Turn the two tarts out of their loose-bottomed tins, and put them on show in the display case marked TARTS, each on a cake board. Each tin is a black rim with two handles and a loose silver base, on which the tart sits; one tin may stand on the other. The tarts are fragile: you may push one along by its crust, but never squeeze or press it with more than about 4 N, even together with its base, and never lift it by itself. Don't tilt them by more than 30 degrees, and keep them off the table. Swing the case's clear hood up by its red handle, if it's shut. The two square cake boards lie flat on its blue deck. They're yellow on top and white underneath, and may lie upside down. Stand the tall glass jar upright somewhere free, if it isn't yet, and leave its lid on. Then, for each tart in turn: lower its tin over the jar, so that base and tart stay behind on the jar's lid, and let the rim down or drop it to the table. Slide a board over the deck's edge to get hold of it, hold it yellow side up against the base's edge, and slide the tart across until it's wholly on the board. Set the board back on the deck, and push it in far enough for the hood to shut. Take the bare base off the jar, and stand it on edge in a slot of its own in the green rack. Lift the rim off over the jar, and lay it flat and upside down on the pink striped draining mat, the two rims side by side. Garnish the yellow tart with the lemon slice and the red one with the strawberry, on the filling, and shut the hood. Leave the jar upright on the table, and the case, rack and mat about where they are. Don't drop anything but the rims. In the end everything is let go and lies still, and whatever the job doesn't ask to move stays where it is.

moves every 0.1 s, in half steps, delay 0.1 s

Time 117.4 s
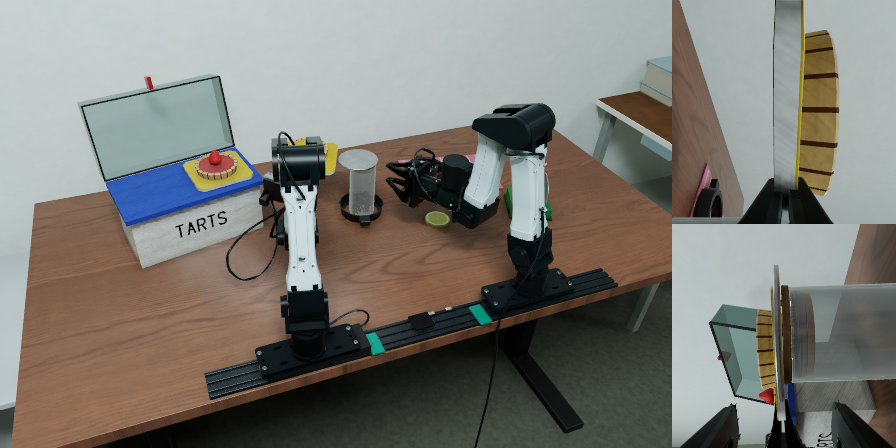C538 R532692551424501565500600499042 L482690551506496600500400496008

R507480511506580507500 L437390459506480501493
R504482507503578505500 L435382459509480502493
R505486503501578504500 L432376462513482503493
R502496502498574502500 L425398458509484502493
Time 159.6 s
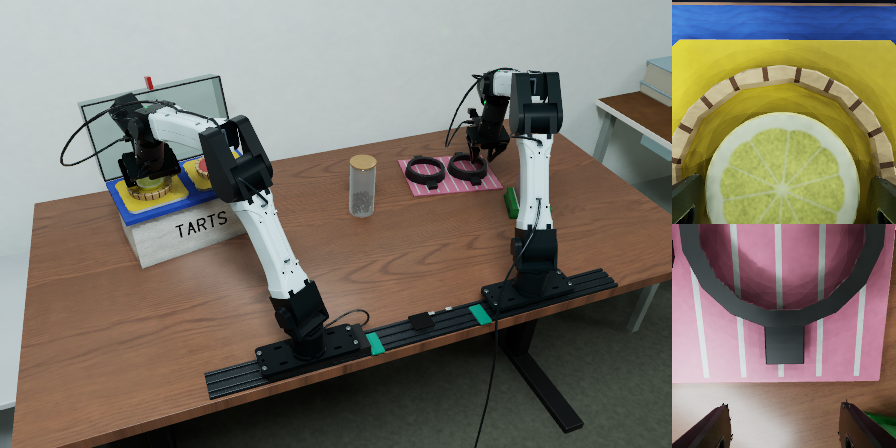C538 R600711593497599516599500516048 L394685530473584547587499550074

L503386487515502513500
L506406488512502509500
L514424509518502508491
L521432530522500507491
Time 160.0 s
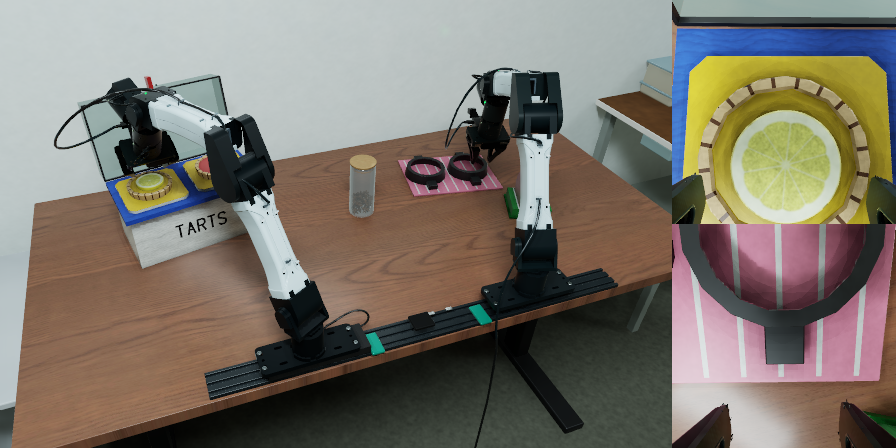C538 R600711593497599516599500516048 L394676529472583549587500550072

L522402563538500516480
L527380584548500520485
L520368606553498527489
L508370615556496528495
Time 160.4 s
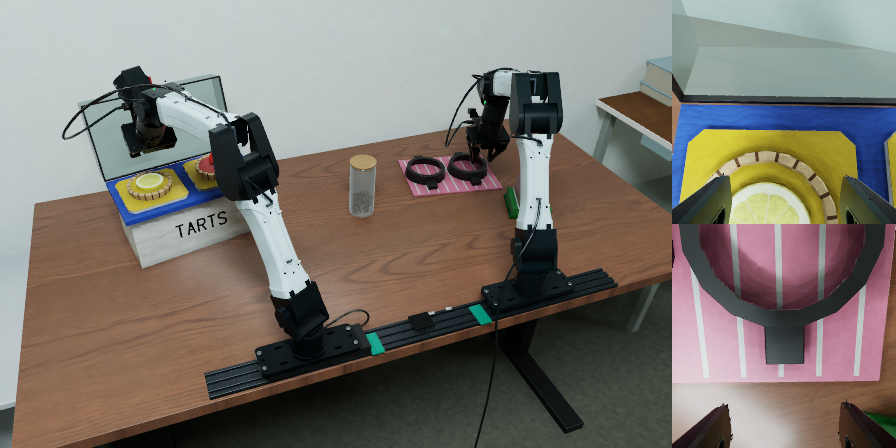C538 R600711593497599516599500516048 L393666541463569562586501551050

L502372608556494528500
L498378599553494527500
L496396589547496524500
L496414583540498522500
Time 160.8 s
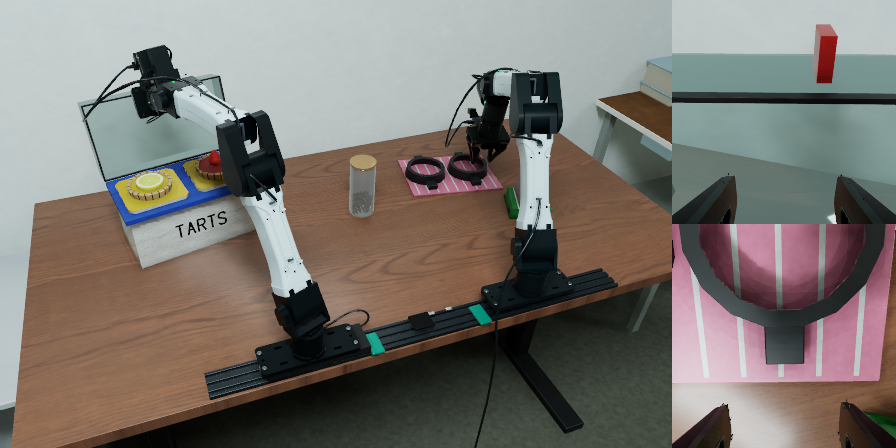C538 R600710593497599516599500516048 L394646560453537580586501551047

L494448563525498513500
L490472547514498507500
L488482527509498504500
L490480519507500505500
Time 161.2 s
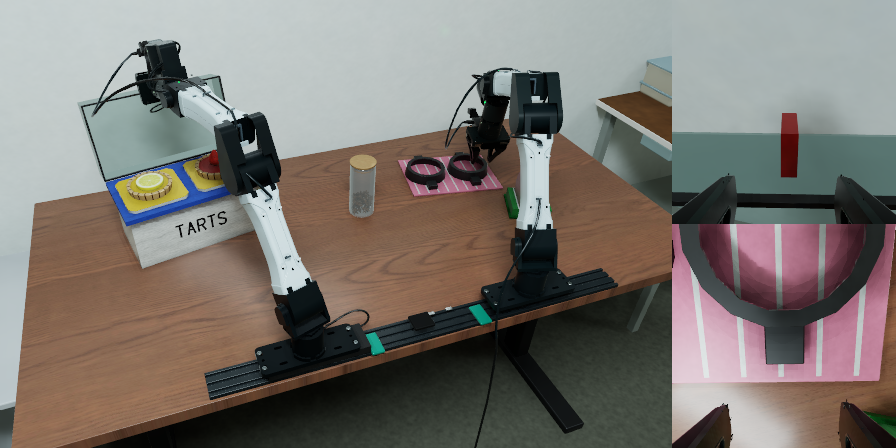C538 R600710593497599516599500516048 L392642571451524584586500551047

L496472509507500505500
L501466506507500505500
L502466502507500505500
L502468502505500505500
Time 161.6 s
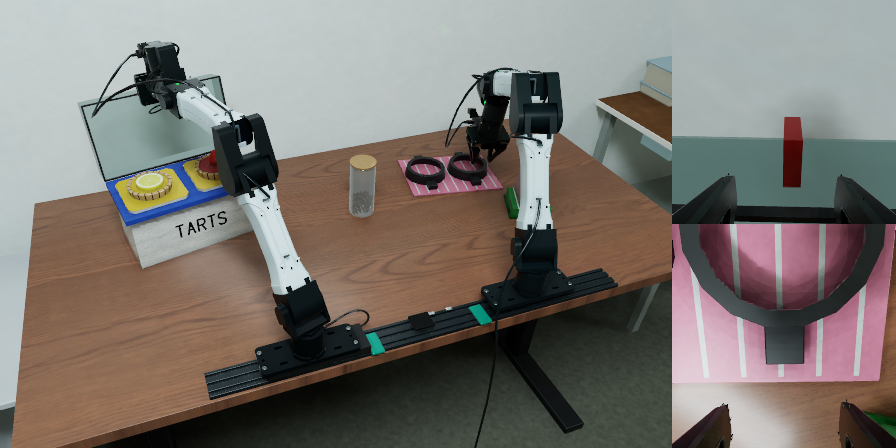C538 R600710593497599516599500516048 L391643573450523583586500551047

L502470502505500505500
L502470502505500505500
L502470502505500505500
L503470503505500503500
L503470503505500505500
L504478501
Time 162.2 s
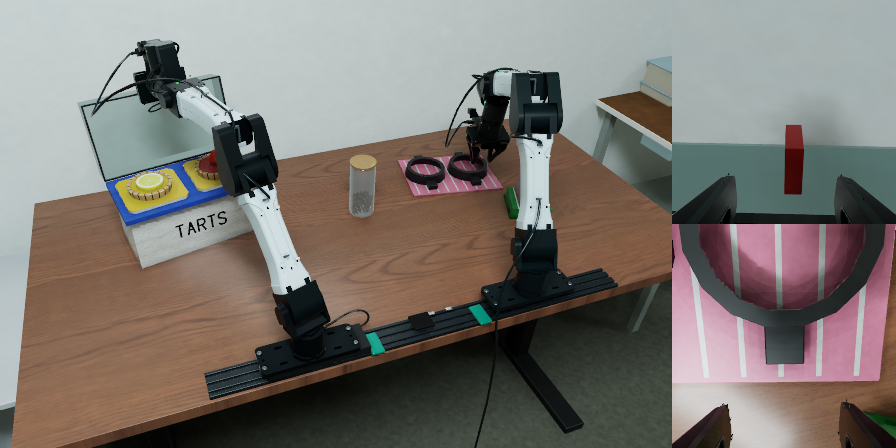C538 R600710593497599516599500516048 L391641573450522584586500551047

L504488501
L504488501
L504488501
L504488501
L504488501
L504488501
L504488501
L504488501
L502488500
L502488500
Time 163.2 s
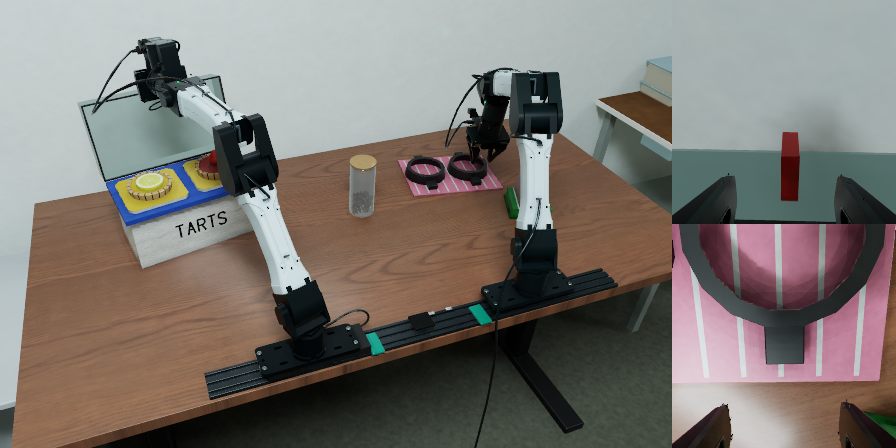C538 R600710593497599516599500516048 L392640573450521584586501551047

L500490498
L500492498
L500492498
L500492498
L500492498
L500492498
L500492498
L500492498
L500492498
L500492498
L500494498
L500496498
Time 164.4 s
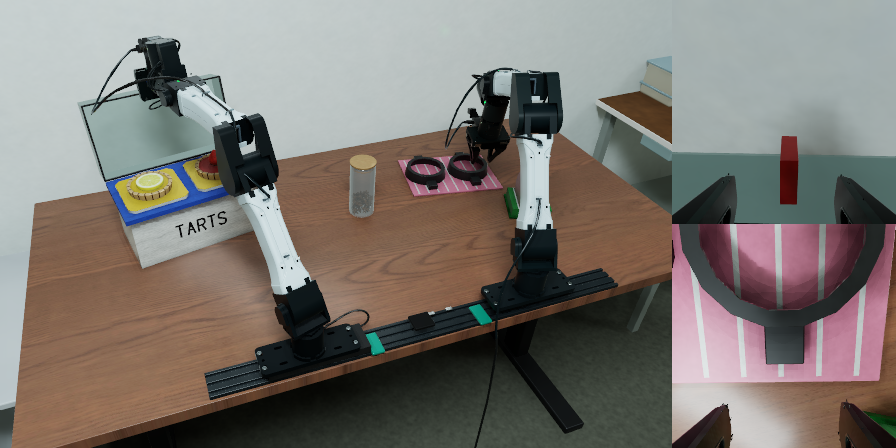C538 R600710593497599516599500516048 L392640573450520584586501551047

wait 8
L494504508502500498490
L486510518503498495490
L480522527501496496493
L475546532497496495500
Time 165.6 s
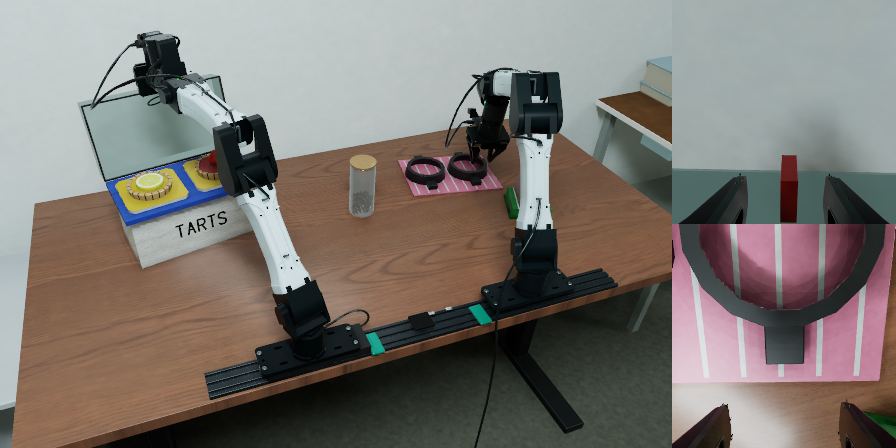C538 R600710593497599516599500516048 L391636574449517584586501552037

L477560532494496493500
L480558531494498493500
L487544525494498493500
L491534523497500495500
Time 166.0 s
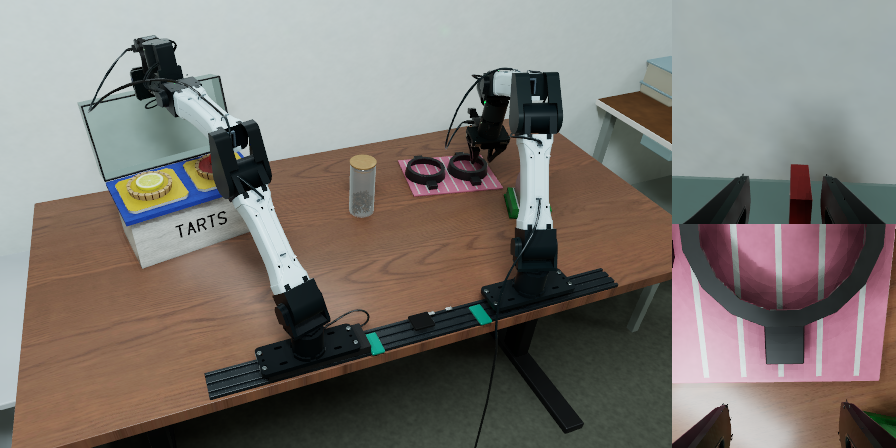C538 R600710593497599516599500516048 L387641578448518583585500553035

L500526518497502497472
L505526515496504499472
L502528510495502497489
L493528504
